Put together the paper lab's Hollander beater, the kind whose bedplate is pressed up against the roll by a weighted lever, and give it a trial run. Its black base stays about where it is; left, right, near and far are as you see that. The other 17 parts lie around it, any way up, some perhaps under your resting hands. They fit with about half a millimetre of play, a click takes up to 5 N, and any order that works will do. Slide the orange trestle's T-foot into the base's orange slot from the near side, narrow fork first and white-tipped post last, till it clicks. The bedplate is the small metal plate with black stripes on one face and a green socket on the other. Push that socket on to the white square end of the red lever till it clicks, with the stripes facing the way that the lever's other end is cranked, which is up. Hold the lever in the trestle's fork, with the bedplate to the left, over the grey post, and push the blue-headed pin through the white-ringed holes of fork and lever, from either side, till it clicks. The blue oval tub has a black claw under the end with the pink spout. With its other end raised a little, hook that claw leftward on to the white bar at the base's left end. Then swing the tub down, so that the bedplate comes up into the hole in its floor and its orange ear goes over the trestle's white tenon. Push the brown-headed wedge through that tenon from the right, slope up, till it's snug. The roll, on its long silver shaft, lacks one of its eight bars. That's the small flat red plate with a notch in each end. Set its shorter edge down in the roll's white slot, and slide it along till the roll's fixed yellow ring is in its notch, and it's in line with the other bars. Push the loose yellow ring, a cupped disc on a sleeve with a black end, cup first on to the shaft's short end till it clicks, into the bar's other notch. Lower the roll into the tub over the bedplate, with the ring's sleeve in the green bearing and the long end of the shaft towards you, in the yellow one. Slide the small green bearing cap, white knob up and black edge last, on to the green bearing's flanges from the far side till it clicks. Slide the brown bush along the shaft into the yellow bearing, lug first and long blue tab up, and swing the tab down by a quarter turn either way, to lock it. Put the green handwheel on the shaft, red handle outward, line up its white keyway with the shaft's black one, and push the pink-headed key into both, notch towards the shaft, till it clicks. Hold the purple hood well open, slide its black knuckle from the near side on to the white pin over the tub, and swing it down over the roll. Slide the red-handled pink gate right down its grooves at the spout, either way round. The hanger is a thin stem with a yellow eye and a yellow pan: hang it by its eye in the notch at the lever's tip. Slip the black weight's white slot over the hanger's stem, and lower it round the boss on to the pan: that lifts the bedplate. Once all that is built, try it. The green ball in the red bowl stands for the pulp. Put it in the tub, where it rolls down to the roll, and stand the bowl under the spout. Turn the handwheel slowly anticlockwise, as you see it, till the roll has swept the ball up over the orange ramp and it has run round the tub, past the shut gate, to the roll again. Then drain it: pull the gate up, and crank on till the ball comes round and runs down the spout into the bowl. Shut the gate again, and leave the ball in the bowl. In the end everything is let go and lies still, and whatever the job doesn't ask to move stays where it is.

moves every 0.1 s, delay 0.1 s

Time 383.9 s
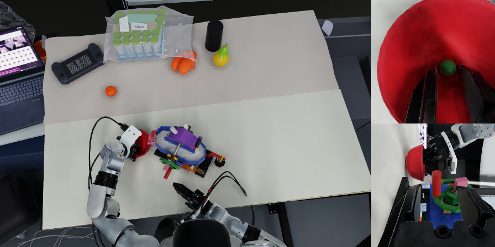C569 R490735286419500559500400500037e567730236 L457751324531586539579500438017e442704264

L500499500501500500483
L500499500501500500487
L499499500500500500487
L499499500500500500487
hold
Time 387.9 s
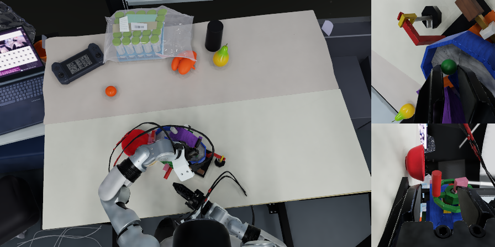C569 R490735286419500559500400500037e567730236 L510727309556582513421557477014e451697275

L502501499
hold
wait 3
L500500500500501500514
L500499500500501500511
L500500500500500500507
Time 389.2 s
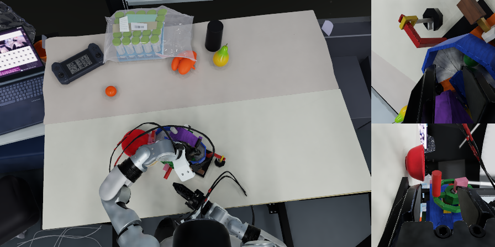C569 R490735286419500559500400500037e567730236 L510727308556582512421557477024e450697274

L484476496501501500500
L481471495503502500500
L473462493516511499500
L467456491529521499500
L455458495535522495507
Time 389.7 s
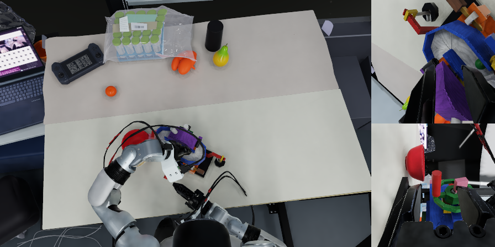C569 R490735286419500559500400500037e567730236 L499714307557580520420559494024e443693269

L447464499534520491507
L438488509522504493508
L435506516511490496505
L436527520501477506505
L439535520496470514500
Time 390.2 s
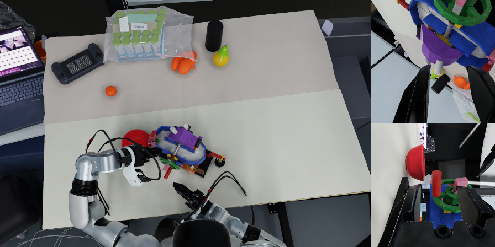C569 R490735286419500559500400500037e567730236 L474712309561569539422562513036e435694258

L441543515490464518500
L441546512487460518500
L448541507487463513500
L455534503488466509500
L466525499490475506500
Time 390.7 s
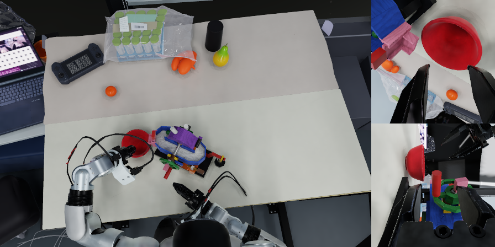C569 R490735286419500559500400500037e567730236 L451731313521587546419541459037e432697252

L475517498493482504500
L486509499496490503500
L492505498497495502500
L496503499
L497501499
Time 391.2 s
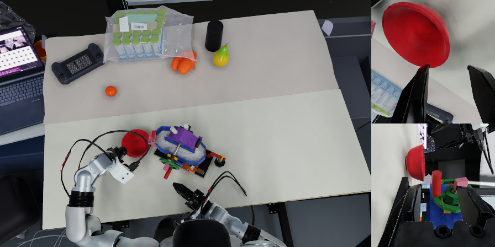C569 R490735286419500559500400500037e567730236 L446735312511590543425536445037e432698251

L497501499
L497501498
L497501499
L498501499
L498501499
hold
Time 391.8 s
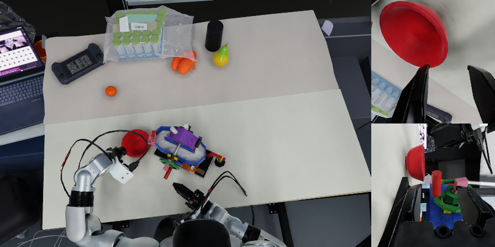C569 R490735286419500559500400500037e567730236 L445735312511590542425535444037e432698251

hold
hold
hold
L502508504501500500488
L503514506501500500488
L502515506500499500494
